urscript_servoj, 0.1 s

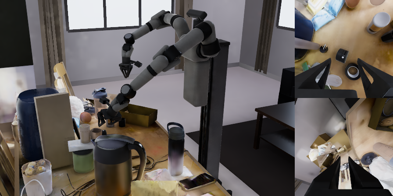R joints -64 92 -74 -104 -28 -40 -52, 306 -384 212, 0 1 -100, 66 75 1, 21. L joints -70 11 -106 -40 64 0 -30, 566 83 96, 29 -44 -85, -93 -33 -14, 74. Camera 913 1703 845, -32 -88 -34, -94 34 0
servoj([-1.1134, 1.5988, -1.2845, -1.8149, -0.4848, -0.7027, -0.9076]) # right
rq_move(195) # right
servoj([-1.2239, 0.1847, -1.8539, -0.6955, 1.1255, -0.0029, -0.5272]) # left
rq_move(44) # left

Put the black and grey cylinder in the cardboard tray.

servoj([-1.2293, 0.1977, -1.8257, -0.7532, 1.2369, 0.1232, -0.4119]) # left
rq_move(42) # left
